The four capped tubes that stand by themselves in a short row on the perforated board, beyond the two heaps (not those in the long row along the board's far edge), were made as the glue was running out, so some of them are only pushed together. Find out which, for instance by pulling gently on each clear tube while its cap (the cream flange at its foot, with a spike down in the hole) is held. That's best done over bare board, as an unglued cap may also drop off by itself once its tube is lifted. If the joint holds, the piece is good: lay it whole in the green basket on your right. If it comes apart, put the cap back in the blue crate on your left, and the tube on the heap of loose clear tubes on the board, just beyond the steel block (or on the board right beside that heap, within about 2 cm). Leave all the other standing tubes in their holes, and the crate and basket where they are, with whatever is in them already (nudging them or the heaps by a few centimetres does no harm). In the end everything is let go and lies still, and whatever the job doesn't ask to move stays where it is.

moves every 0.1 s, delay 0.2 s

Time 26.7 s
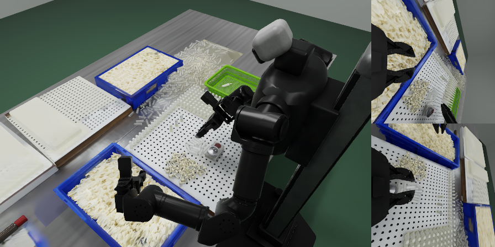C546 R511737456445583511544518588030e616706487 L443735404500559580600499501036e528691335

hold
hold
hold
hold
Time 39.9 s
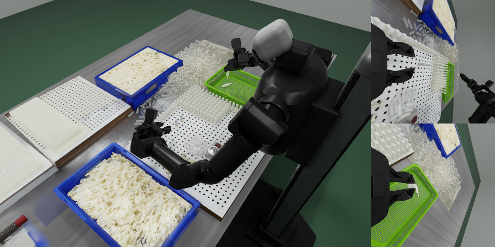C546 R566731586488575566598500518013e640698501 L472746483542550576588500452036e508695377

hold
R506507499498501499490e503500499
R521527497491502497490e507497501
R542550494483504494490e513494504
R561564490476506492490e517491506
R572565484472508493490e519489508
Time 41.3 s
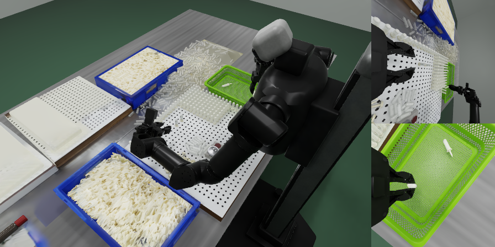C546 R612768571500600504600500496013e654690506 L472746483542550576588500452036e508695377

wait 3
R500500500500500500518
R500500500500500500518
R500499500500500500515
R500498500500500500506e512488506
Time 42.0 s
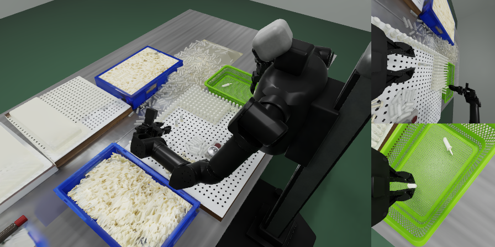C546 R613768571500600504600500495019e654690506 L472746483542550576588500452036e508695377

R491485499508498501500e523491493
R484473495516494500500
R473462489518492501500
R470454490519493502500
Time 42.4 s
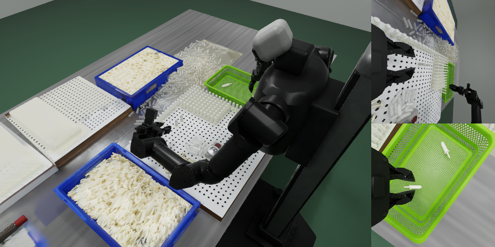C546 R610764572500599511600500496029e659688505 L472746483542550576588500452036e508695377

R467449492520493503500e516497483
R467449491519494502500e516493490
R468450489519492501500
R467451488519492501500
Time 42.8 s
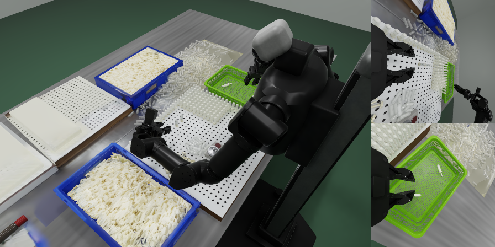C546 R599745569496592538600502505029e664690495 L472746483542550576588500452036e508695377

R467451489519493502500
R465450490519493502500e500499504
R478470493511496502500e502496506
R491491495503497501500
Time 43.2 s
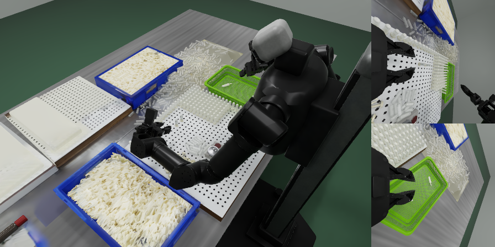C546 R586725566491578561599500515029e665690492 L472746483542550576588500452036e508695377

hold
hold
hold
hold
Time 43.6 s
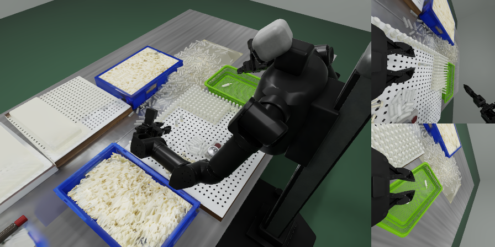C546 R583720565488575566598500518029e665690494 L472746483542550576588500452036e508695377

R496501499e498501501
R488507497500498501500e493505500
R475516493499496502500e487509499
R463525488498493503500e481513499
R450529482497490503500e476516499
R440532474497488503500e470518499
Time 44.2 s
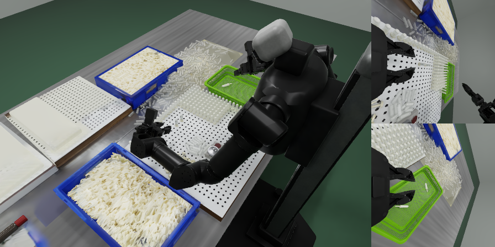C546 R576724563484574565598502522029e662692493 L472746483542550576588500452036e508695377

R429532467499485504500e466518498
R421531457500482504500e463517497
R417527448500480504500e460516498
R415522440501477504500e458513498
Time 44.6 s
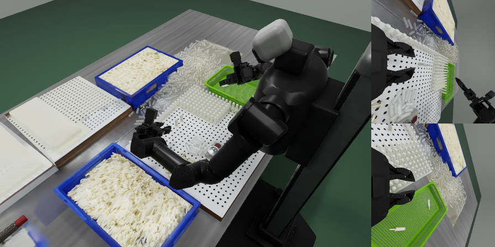C546 R551736553469574560592507539029e651698493 L472746483542550576588500452036e508695377

R417517435503476503500e457511499
R422512431505476503500e457508499
R428507430506476503500e460505499
R439504433507477502500e463503499
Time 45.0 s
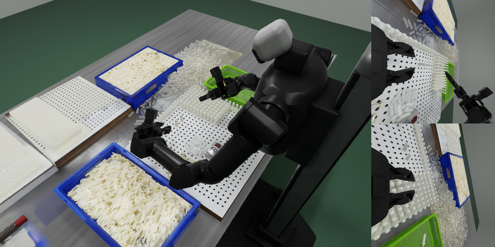C546 R513744527445569548571509570029e633703492 L472746483542550576588500452036e508695377

R450502440508479501500e468501499
R462501449507483501500e473500499
R473500461505487501500e480499500
R484500477503492501500e488499500
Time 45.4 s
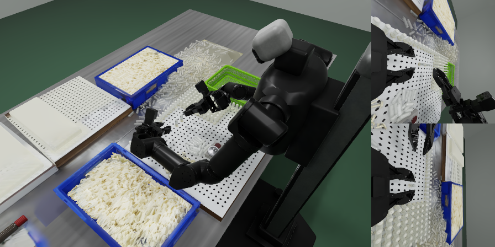C546 R494745506432563537550503586029e622704492 L472746483542550576588500452036e508695377

R493500491502497500500e494500500
R498501498
hold
hold
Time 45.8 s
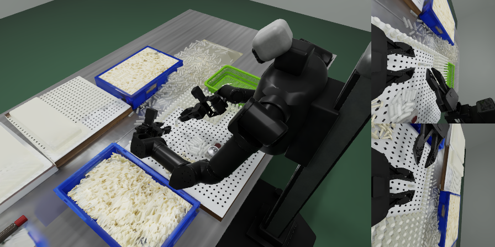C546 R488745498428562533542500591029e617704492 L472746483542550576588500452036e508695377

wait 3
R496508503e497501496
R488526507499501500500e492503488
R484542508e489505481
R490540504500500499500e491504483
R498522500e497502491
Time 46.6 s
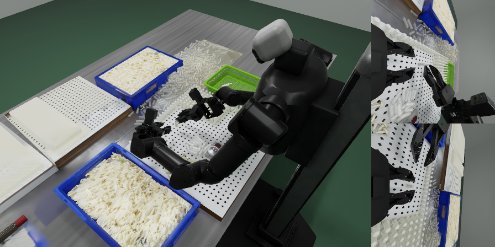C546 R483754500428561533542500591029e615705489 L472746483542550576588500452036e508695377

R501507500
R500501500
hold
hold
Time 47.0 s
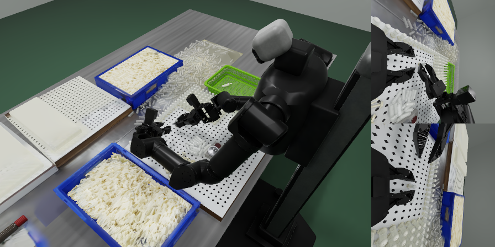C546 R483759500428561533542499591029e613706486 L472746483542550576588500452036e508695377

hold
R500500500499500500478
R500500499499500500478
R500500499500500500483
R500500499500500500494
R500500499500500500494
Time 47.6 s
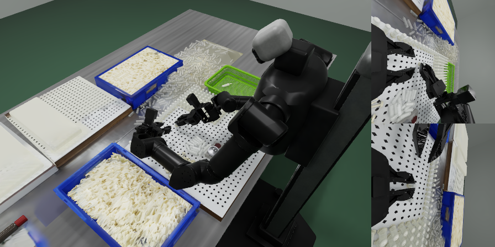C546 R483759500428561533542500591014e613706486 L472746483542550576588500452036e508695377

R500500499500500500494
R500489500
R500478500
R499466501
R498461502e496495516
R497473503e496495515
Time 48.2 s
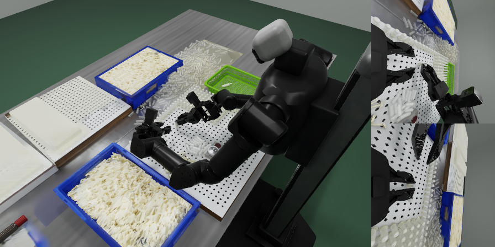C546 R483754499429562533542500591014e613705487 L472746483542550576588500452036e508695377

R497488504
hold
hold
hold
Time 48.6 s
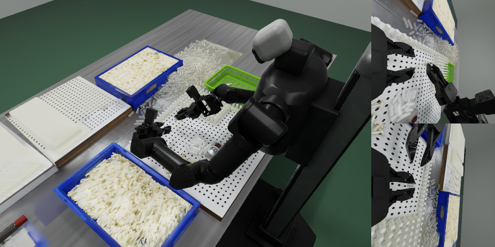C546 R483746500428562533542500591014e612704490 L472746483542550576588500452036e509695378

L506509512e502501510
L521528539e507504532
L540540561e513504550
L543532554e513502544
L523514526e506500521
L504503506
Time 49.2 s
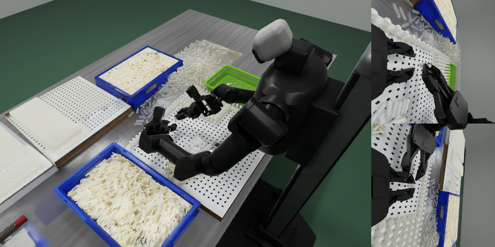C546 R483746500428561533542500591014e612704490 L482757498541550576588500453036e511696388

hold
hold
hold
L500500501500500500464
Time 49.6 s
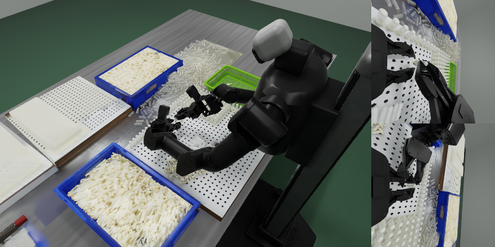C546 R483746500428561533542500591014e612704490 L485759502542550576588500452036e513696393

L500500501500500500464
L500500500500500500474
L501500500500500500493
hold
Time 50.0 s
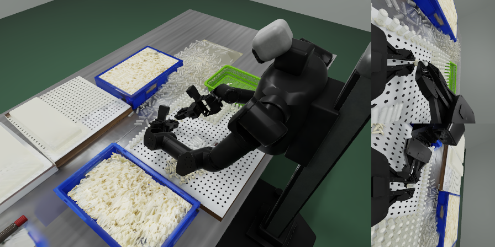C546 R483746500428561533542500591014e612704490 L485759502542550576588500452004e512696393

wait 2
R500499499
R500497499
R500496499
R499495499e498496510
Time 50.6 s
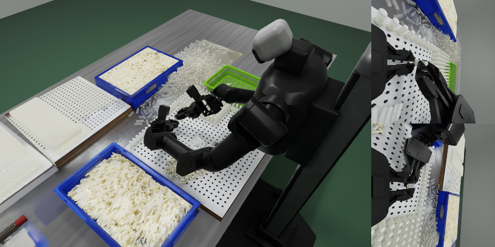C546 R483746500429561533542500591014e612704491 L485759502542550576588500452004e513696393

R499495499e498495512
R499496503 Le493496496
Le493496496
L500502498
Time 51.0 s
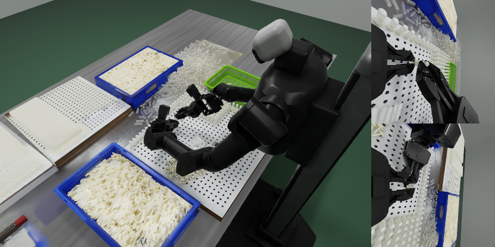C546 R483744500428561533542500591014e612703493 L485759502541549577588500452004e512696393

hold
hold
R500489501 L497493494
R500478501 L493487488
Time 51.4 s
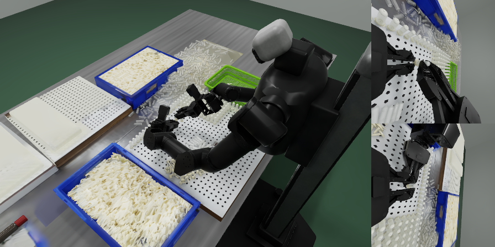C546 R483744500428561533542500591014e611703494 L485759502542550576588500452004e511695391

R498469501495500497490 L489480480
R498467500490500493490 L488476476
R495474504494501497490e482492509 L491484485
R495487506e495495510 L498494495
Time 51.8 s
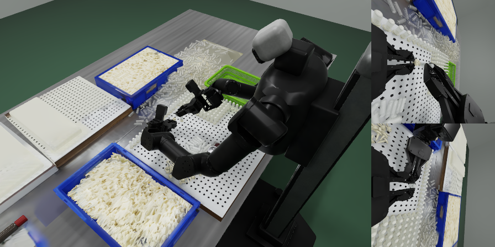C546 R484736498433569528541503591014e608702495 L481752495542550576588500452004e510696385

R501502503 L503500500
R500502500 L502501500
hold
hold
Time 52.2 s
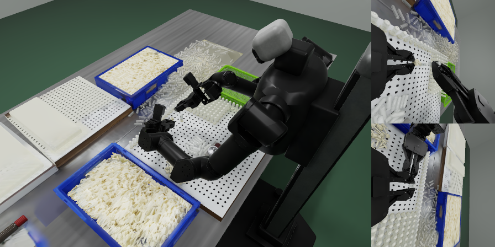C546 R483732500433569528542505591014e604701496 L480750494541550576588500452004e510696382

hold
hold
hold
R505505495498500499490e504502497
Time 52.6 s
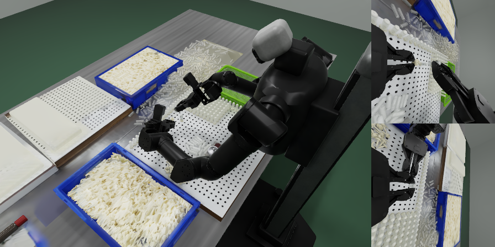C546 R483733500433569528542504591014e605701496 L481751494542550576588500452004e510696382

R518518481493501496490e510506492
R535533464487501491490e518510484
R549541450483501487490e524512478
R558540442480501485490e527512474
R561535440480500484490e529511473
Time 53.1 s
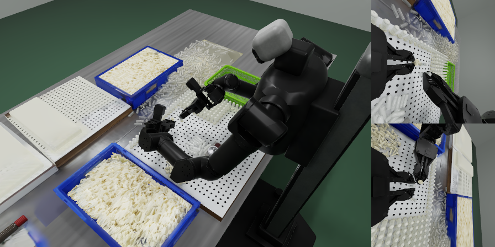C546 R492742490439577519543512589014e609703492 L481751494542550576588500452004e509696382

R558527446482500486490e528508475
R547517457486500489490e524506479
R531509473491500493490e515503486
R513504489496500497490e507501494
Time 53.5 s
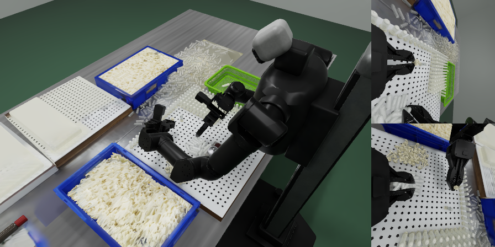C546 R515754467457590496547526584014e619707483 L481751494542550576588500452004e509696382

R503500499
hold
hold
hold
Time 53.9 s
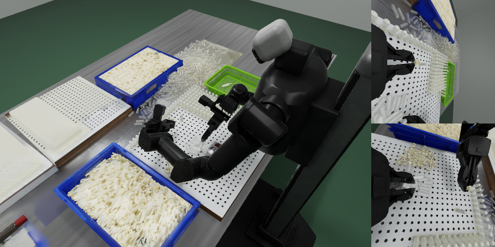C546 R520756462460591491548529583014e622707480 L481751494542550576588500452004e510696382

L500499499e501501499
L498496496501498499497e504503496
L496493491503496497497e510507492
L493493483503494496497e516510488
L488492475504491496497e521513483
L482491466504488496497e525514479
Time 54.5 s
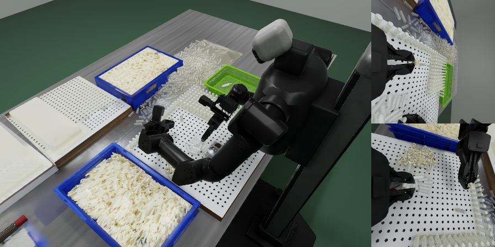C546 R520756462460591491548529583014e622707480 L479749492540547579589499455004e512697380

L477494453503486495497e529513476
L472496440502484496497e533512473
L469499426500482497497e536510471
L470502414498481498497e539508469
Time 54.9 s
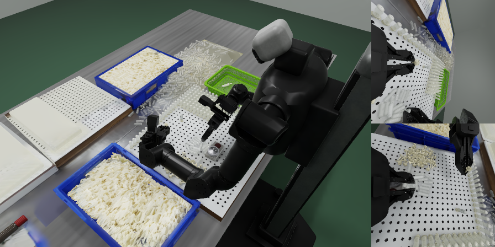C546 R520756462460591491548529583014e622707480 L471746477529541586595496470004e522702371

L472504403495480500497e540504467
L477504395492480500497e541501467
L484502391491481501497e540497468
L490499392490482502497e538494470
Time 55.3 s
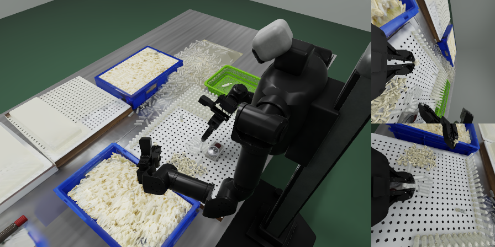C546 R520756462460591491548529583014e622707480 L459746443507545589600493496004e537705359

L497497397488484501497e535492473
L502493409489486501497e531491477
L504491425490489502497e526491481
L505494443492492501497e519492486
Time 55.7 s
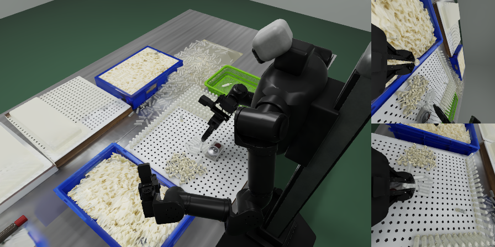C546 R520756462460591491548529583014e622707480 L455745398484558580598497522004e551703347

L504495465495495500497e511495491
L503498485498498500497e505498496
L502500496
hold
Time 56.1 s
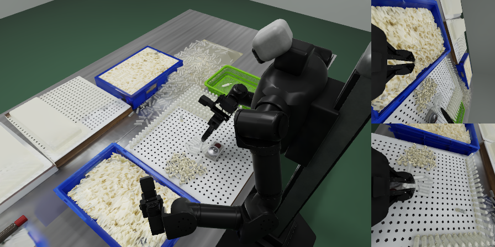C546 R520756462460591491548529583014e622707480 L456743383478564574596500529004e557700342

hold
L501501498
L501501498
hold
hold
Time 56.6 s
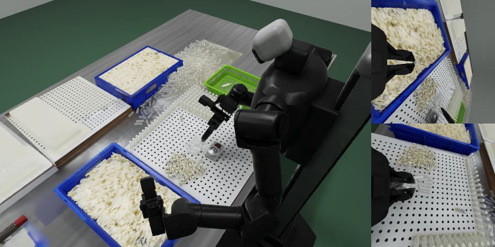C546 R520756462461591491548529583014e622707480 L456743383478564574596500529004e557700342

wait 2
L498509500e497496493
L493528496500501500497e491487477
L492544488e485479466
L497541484498500498497e486481471
L502523489498499497497e494490486
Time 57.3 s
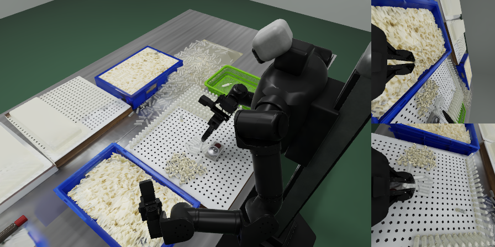C546 R520756462461591491548529583014e622707480 L453751381477562575596502529004e555697337

L502506498
hold
hold
hold
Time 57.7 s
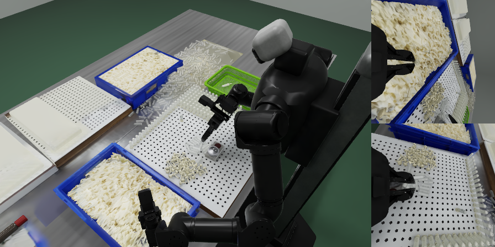C546 R520756462461591491548529583014e622707480 L454757378478564573595499530004e552693331

R500500500500500500517 L499500501500500501533
R500500500500500500517 L500499501500500501533
R500499500500500500515e502497517 L501499500500501500527
R499498500500500500507e501496522 L500499500500500500511
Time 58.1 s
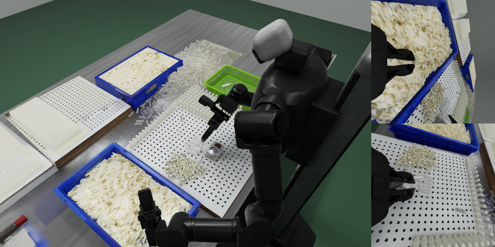C546 R520756462461591491548529583019e622707480 L453757378477564573595500530017e552693331

R499491501 L500493505
R499484499 L501487510
R498475500506500506500e504496514 L502474518502509500500
R497468501513500511500e511496513 L503465524504517500500
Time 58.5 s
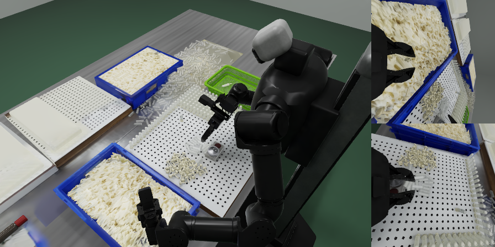C546 R521754462461592491548528583030e623706485 L454755380478564573596499530035e552693331

R500464497515499512500 L501457528504520501500
R500463496514499512500 L502457529504519501500
R501478496507499507500 L500473518502511501500
R502493495 L498491506500504501500
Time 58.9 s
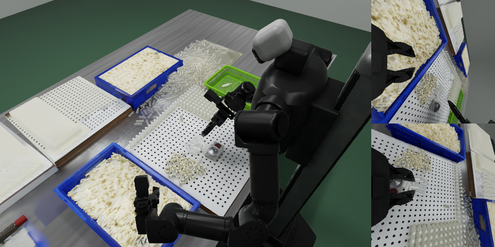C546 R519741464449586508545519587030e625706487 L456741389496560580600497508035e546691329

R502501499
hold
hold
hold
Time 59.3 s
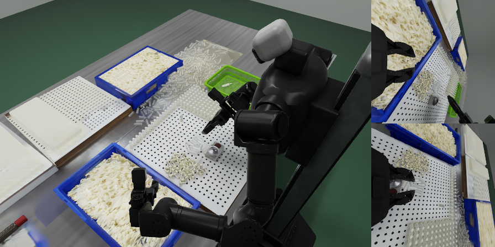C546 R519737463445583511544517588030e626706486 L456737392501560580600498501035e541690328

hold
hold
hold
hold
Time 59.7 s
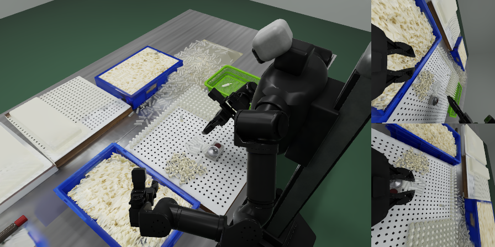C546 R520738463446583510544518588030e627706487 L456737392500560580600498501035e541690328

L500501504501500500500e500502502
L501506515502500499500e498505507
L502513530504501498500e494510514
L504518546506503497500e488514521
L506520561507505496500e484516527
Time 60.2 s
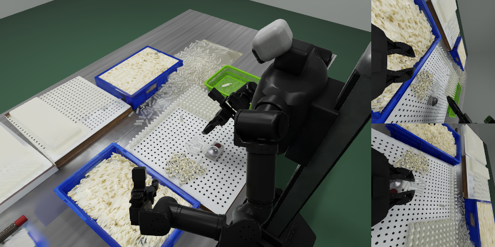C546 R520738463446583510544518588030e627706487 L456738396501558581600497500035e540691330

L509520575507507495500e480517533
L513518585507508496500e477516538
L517514593507510497500e476514542
L523511596506512497500e473511545
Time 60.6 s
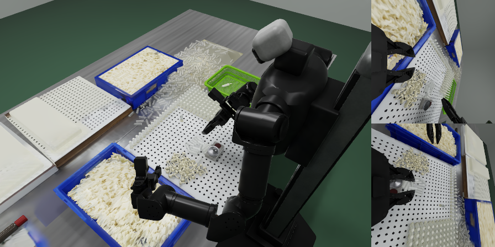C546 R520738463445583510544518588030e627706487 L459746421510551586599492493035e534697341

L526506597504513499500e472507547
L529503593503514501500e473503547
L531499586502514503500e473499546
L530499576500514504500e475496543
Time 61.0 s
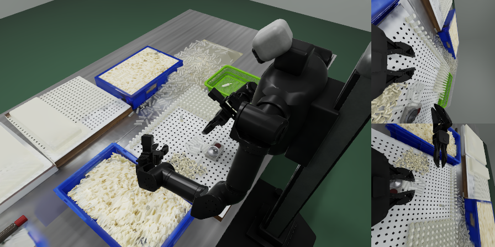C546 R520738463445583510544518588030e627706487 L470751463527544586596491474035e523701360

L528498565499513505500e477493540
L524498554498511505500e481492534
L520499541498509505500e485492528
L514499529498507504500e489493521
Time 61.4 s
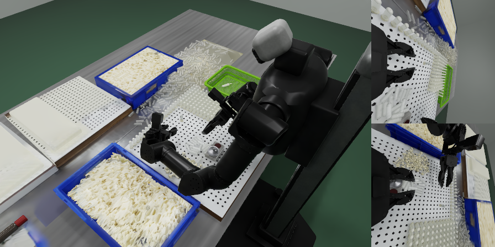C546 R520738463445583510544518588030e627706487 L480750486538546580591496459035e516699374

L508500517499504503500e493495512
L503499508e497498505
hold
hold
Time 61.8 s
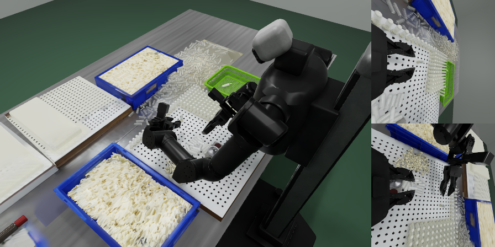C546 R520738463445583510544518588030e627706487 L485750497542550576588500452035e512697382

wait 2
R496502504501501501500e499500500
R487507516503502503500e498499505
R477513533506503505500e497497511
R469517550509504507500e497495516
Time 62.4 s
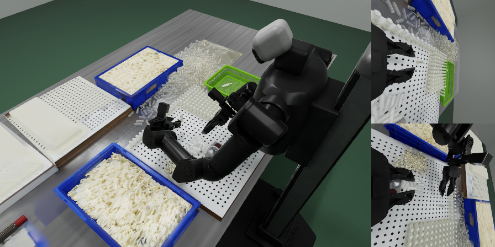C546 R518738464444582511544518588030e626706488 L485750497542550576588500452035e511697382

R465517561511503508500e496494518
R465515568512501509500e497493519
R469511569513500508500e497493519
R476507563513499506500e497493517
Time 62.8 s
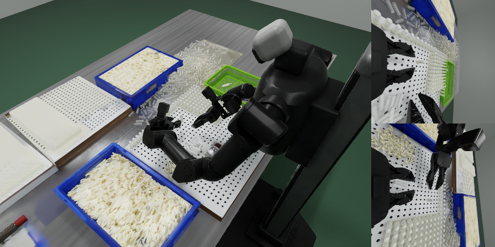C546 R503744487434571524544511589030e625704494 L485750497541550576588500452035e511697382

R482504549511498504500e497494514
R490502532507499502500e499496509
R496502514e500498503
R499501504
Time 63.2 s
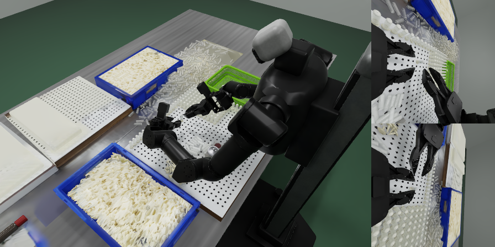C546 R496745505429563532542501591030e625701499 L485750497541550576588500452035e511697382

R500501502
R500501502
R500501502
R500501502
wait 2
